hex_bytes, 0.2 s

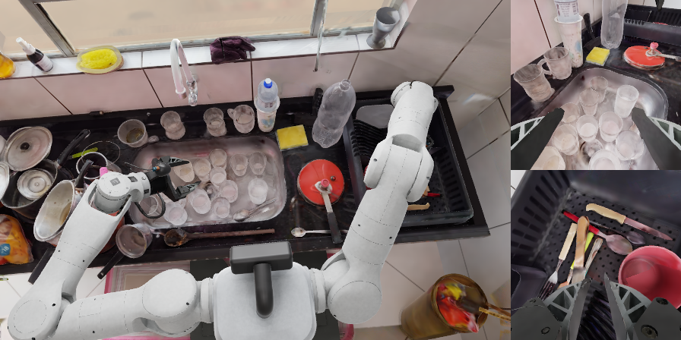R 476 1038 430, 25 94 -25, -87 10 -49, 22. L -214 998 372, 69 57 44, 54 0 -84, 82. Camera 1182, -1 94 35, 100 1 0

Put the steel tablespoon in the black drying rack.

869AD87B581374D5C8C0580080080080080080000B
